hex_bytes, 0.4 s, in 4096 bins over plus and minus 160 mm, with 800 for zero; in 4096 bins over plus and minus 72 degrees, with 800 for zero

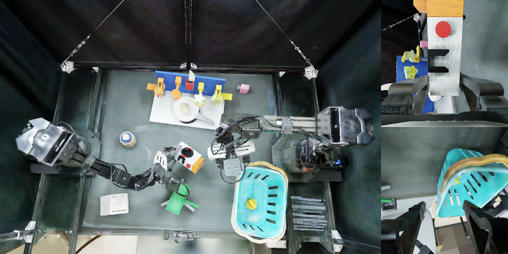R 161 849 117, 24 83 -51, 97 -23 9, 54. L -44 935 193, 67 45 59, -19 87 -46, 40. Camera 1043, 1 95 30, 100 -1 0

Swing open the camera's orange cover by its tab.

9AF63663381C72D9AD19E8217FF8087DD7FF7D6FFF
